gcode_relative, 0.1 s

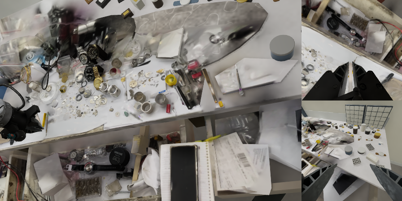R 343 -408 164, 74 29 -61, 37 -93 0, 82. L 417 453 50, 6 3 -100, -46 89 0, 8. Camera 90 -226 706, 42 35 -84, -5 -91 -41

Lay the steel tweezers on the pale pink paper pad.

T2 G91 G1 X0.1 Y-0.2 Z-0.6 A0.0 B0.0 C0.0 S0.0
